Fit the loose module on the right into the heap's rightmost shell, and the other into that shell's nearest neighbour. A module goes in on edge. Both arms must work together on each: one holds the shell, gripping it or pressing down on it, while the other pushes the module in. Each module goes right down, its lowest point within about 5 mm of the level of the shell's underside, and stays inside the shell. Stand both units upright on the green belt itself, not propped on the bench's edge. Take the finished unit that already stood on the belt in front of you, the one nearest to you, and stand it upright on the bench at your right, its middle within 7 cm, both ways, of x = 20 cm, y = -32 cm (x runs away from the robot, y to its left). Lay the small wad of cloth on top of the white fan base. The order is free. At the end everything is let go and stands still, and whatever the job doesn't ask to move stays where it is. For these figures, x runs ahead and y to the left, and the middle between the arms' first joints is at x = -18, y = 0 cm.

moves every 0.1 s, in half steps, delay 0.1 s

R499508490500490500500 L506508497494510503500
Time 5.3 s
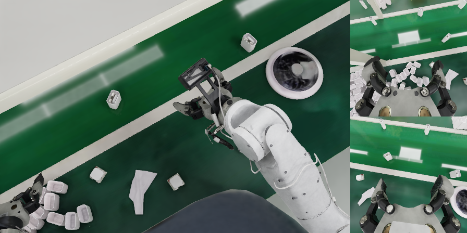C572 R509709337446556562575498567121e591703242 L410704278472558577594501534120e434689154

R499516478499482497500 L515516495487518506500
R503526471499476495491 L518522492483526509491
R501528466499472495490 L522524490481530509491
R504532465499470495488 L520526489478530510489
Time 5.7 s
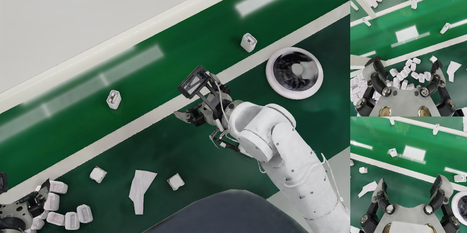C572 R508713332438558553563497578113e595702242 L414708276481565574598509517113e430686154

R502532464499470495494 L522526490480532511494
R504532465499472495491 L521526492480532511492
R502530464499470495494 L520526489478532510495
R504532465499470495491 L521524492480532511492
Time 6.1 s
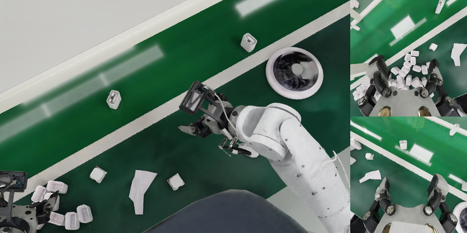C572 R508719323428560535541496591101e603699244 L419714274494576565598517489102e423682156

R504532465499470495494 L519524491480530511495
R502532464499470495491 L522526490480530511492
R502530464499470495494 L521524492480532511494
R501532463497470494491 L522526490478532510492
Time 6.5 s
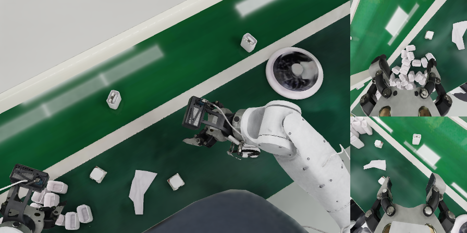C572 R508725315424563518520495598091e607696247 L424720272502585553591521464093e418679161

R501530463499470495494 L521524492480532511494
R498528464500470496491 L521524492481532509492e471480534
R498528464499470495494 L523524493481530509494e471476538
R497528466499470495491e526472550 L518526490479530513492
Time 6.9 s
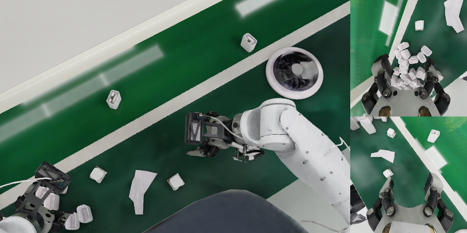C572 R508730307424565501498496600080e611693252 L429725269506592539579520442083e414677168

R497526466499468495494e529466557 L522524490478532510494
R502530464500468493491 L523524493479532508492
R500528465500468496494 L522524494481532509495e476474549
R498528464500470496491e507476548 L523526493480532511492e473468549
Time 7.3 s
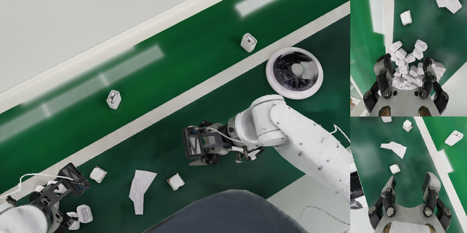C572 R508735300428567485477497597071e613689260 L434730268507597525564515425075e412675176

R499528467499470495494e507472555 L517524491479534513494
R504528470500470493491 L520522493482530510492
R501522475500476496493 L517518494486524508495
R496516479499482497500e501474542 L515516495487520506500e485472538
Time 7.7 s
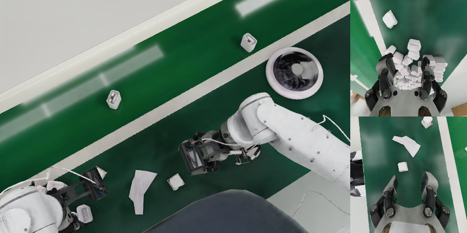C572 R508740294434569471458498591060e613685268 L437734266503599511546508411066e409672184

R500510488499490497500e507470539 L508508498494510503500e477462531
R503510495501490498495 L498504499494508506494
R503510490501488498495 L500506496493510505494
R500510488499490497500e498484524 L508508498494512503500
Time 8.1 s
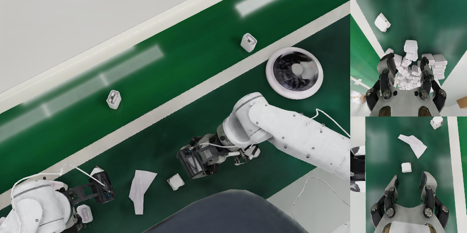C572 R508742291438570465450499587055e613682274 L439736265501600505538504407060e407667190

R499508490501490498500 L506508497494510503500e488470528
R500508493501492498500 L506508497494510503500e485462530
R501508491499492497500 L498504499494510506500
R502508492499492497500e498478527 L501504498495506504500
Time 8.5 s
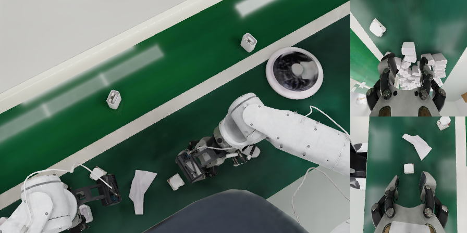C572 R507744289441570461445500584055e612680277 L440738265499600500531501405060e406664194

R501504498e501482519
R502502504 Le493484508
Le493484508
L495498501
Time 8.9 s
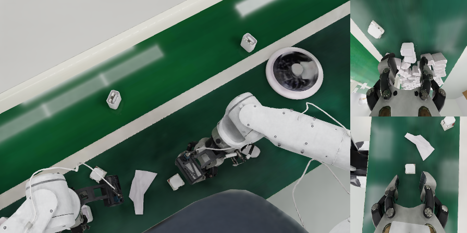C572 R508744289442571460444500583055e612678280 L440738265499600500531500405060e406663196

hold
hold
hold
hold
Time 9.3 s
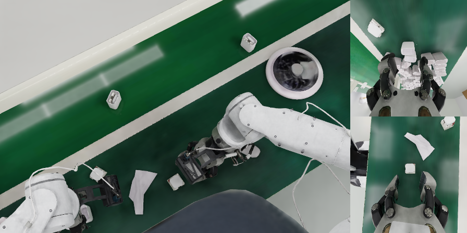C572 R508744289442571460444500583055e612678280 L440738265499600500531500405060e406662196

hold
hold
hold
R493514496 L500516500
R487528495 L499530502500496500500
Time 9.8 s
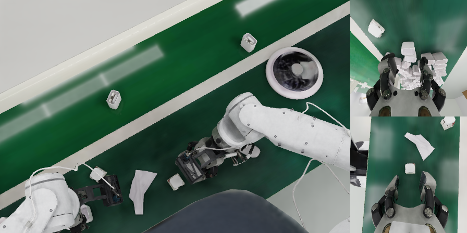C572 R507745289442571461444500583055e611679280 L440739265499600500531501405060e406662196

R481536489 L501542498
R482540487e482502515 L500544500498498499500e498490515
R483536485e486494520 L501540498e496482519
R491532492 L493530500
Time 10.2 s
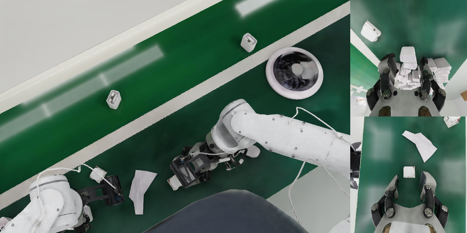C572 R504752287441571460444500583055e608681280 L440747265499600499533500406060e407663197

R493518496502500501465 L498518499500500500470
R495506497499500502465 L503508499500500500470
R500502496499498502477 L501502498500500500481
R499500497500498500486 L501500498500500500487
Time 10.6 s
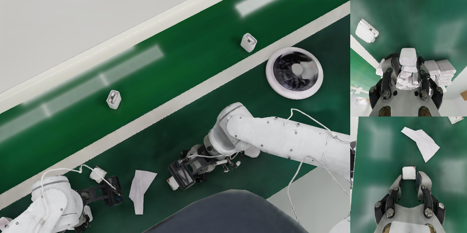C572 R503754287441570461444499583034e607681281 L440749265499600500533500406043e407662198

R499500497500500500486 L501500498500500500487
R499500497500500500486 L503500499500500500487
R504482500 L502496501
R510468503 L502490501
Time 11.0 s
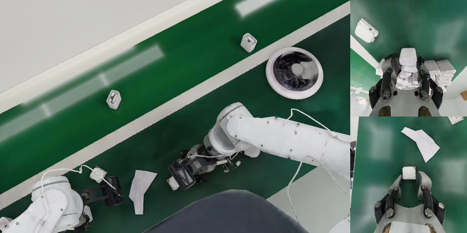C572 R504752286441570460444500583034e607679283 L440749265499600499533499406043e406661199

R508472507e513464526 L502490501e492476509
R507476509e511462529 L499490502e490472513
R509476508 L495490501
R505476507 L496492502
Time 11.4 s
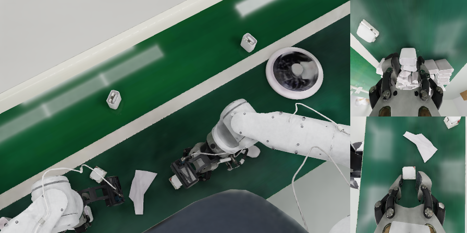C572 R505748287441570460444500583034e610674285 L440747265499600499533500406043e405659200

R504482505 L499494502
R503484506e504476516 L498494499
R503484506e503474518 L500494500e493480508
R503484506 L499494502e494478510
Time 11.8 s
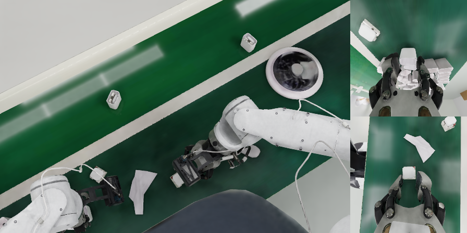C572 R506745288441570460444500583034e611671287 L440746265499600499533500406043e405657200

R502484504 L496494502
R502488504 L499496502
R501494503
R498496503e498490508
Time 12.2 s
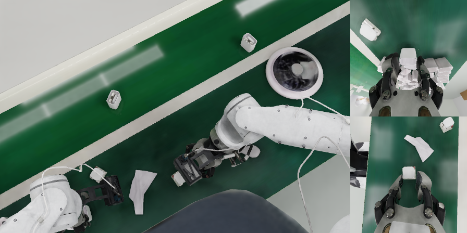C572 R506744288441570460444500583034e611669288 L440746265499600499533500406043e404656201

R498496503e498490508
R501498503
hold
hold
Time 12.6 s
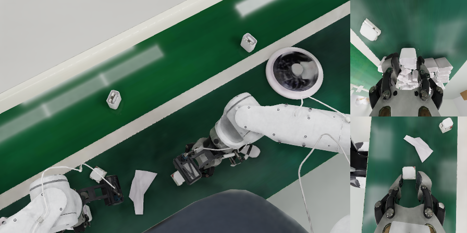C572 R506743288441570460444500583034e611668288 L440746265499600500533500406043e404655201

hold
hold
hold
hold
R494492510499508506490 L517500507500494500490
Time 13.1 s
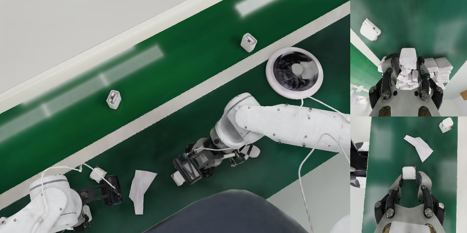C572 R506743288441570461444500583034e612668288 L440746265499600500533500406043e405656202

R488484516497516512490 L532500516500490500490
R487480522497524517490 L549502527500486500490
R484476523495528520490 L555502530500482500490
R486476524495528520490 L561502531501482498490
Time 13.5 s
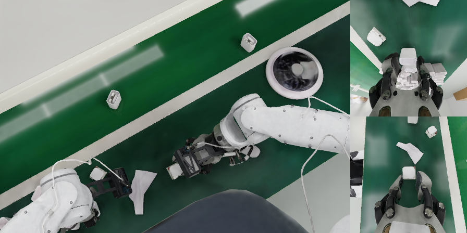C572 R502738294425560472461494592034e615667286 L450746270499600500545500411043e409658208

R486476524495528520490 L559504530500484500490e531502550
R483476525495528520490 L542514520498490499490e524496542
R483476525495526520490 L518522513500496500490
R484476523495526520490 L501518505
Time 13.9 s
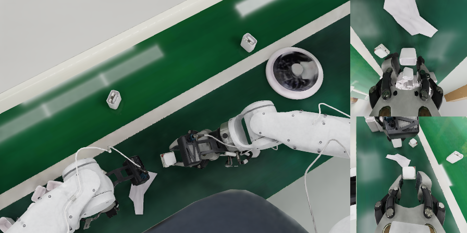C572 R498733299414548485479493597034e618666284 L457748274500600500551500414043e413659214

R483476525495528520490 L502508501
R484476523495528520490 L502502501500500500515e500486512
R484476523494528522490 L500502500500500500515e497482512
R482476522494528522490 L497502501507500492512
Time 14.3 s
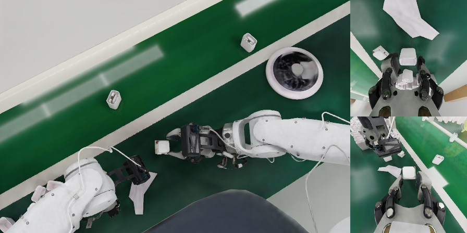C572 R494727306405532505504494600034e619668281 L457749274501600501551500414056e412658213

R481478521493526519490 L500506500511500481500
R481476521494526522490 L499510495513500473500
R480474523494528522490 L499510495517500471500
R488488509487518514490 L497510494518498469500
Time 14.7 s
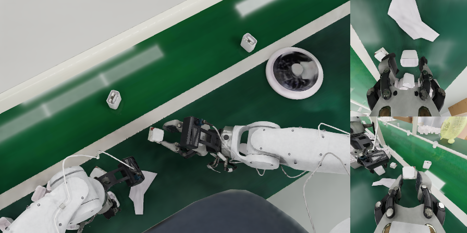C572 R490722311404519522523500597034e619671279 L457751274519597512551501414057e408658205

R492496498482506508490 L500510493517498466500
R495498497477504507490 L500510493517500466500
R497500498473506507490 L497512494516500468500
R498502496471506506490 L496512495516498468500
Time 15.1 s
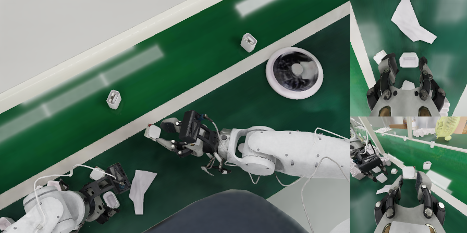C572 R489721311404518523526516595034e618673278 L457752274539589523550501413057e404659196

R496500495471506506490 L498512496517498466500
R493498496473504507490 L497512494517498466500
R493498496473504507490 L497512494516498468500
R497498498473506507490 L496508495508498482500
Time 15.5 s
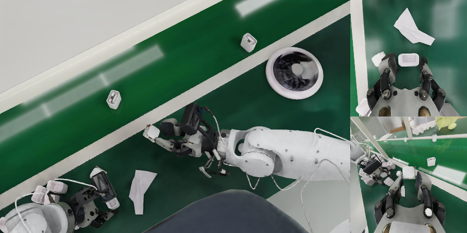C572 R488720310404518523528536589034e618673278 L457754274559573535550501413057e404661190

R496500495471506506490 L497506498501498494500e504510493
R494498494471504506490 L502498501499500497472e502506497
R494498494473504507490 L504498500499500497472
R495498497473506507490 L503496502501500498482
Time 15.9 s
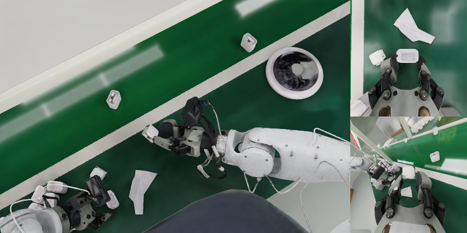C572 R487720310404518523529555578034e618674277 L456755273560572535551500414046e404663188

R496498495473506507490 L504498500501500498485
R496498495473504507490 L501476505504500500485
R494498494471504506490 L501458510507500504485
R493498496471506506490 L495454527519500511490
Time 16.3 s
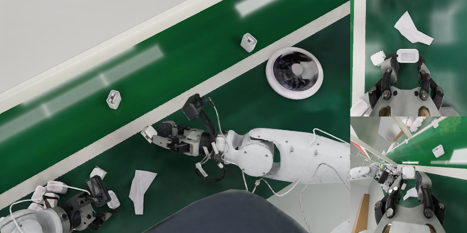C572 R486719310404519523529571564034e617675276 L457751274559572537551502414046e404662187

R493498496472506509490 L496458539530500515490
R494498494472504509490 L496464539534500517490
R495500497473504507490 L497468537534500517490
R492500498473506507490e497516485 L498472536533500519490
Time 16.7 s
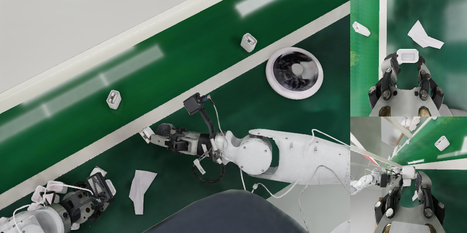C572 R485718309404518523527584547034e617677275 L455744283549569553549529418046e402660184

R491500495471506506490e496518484 L498472536533500519490
R492500493471506506490 L498472536534502517490
R491498495473506507490 L498472536532502516490
R488498493473506507490 L499474534531500518490
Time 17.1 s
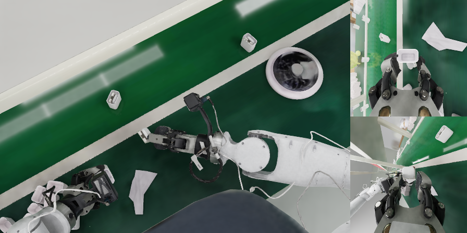C572 R483718308404518523525593528034e616679273 L453738291540560569543555428046e402660183

R488498493473504507490 L500474535531500518490
R484498491473504507490 L500476535531500518490
R483500493471506506490 L498476536533500519490e511522502
R479500488470506508490 L498476536531500518490e512522503
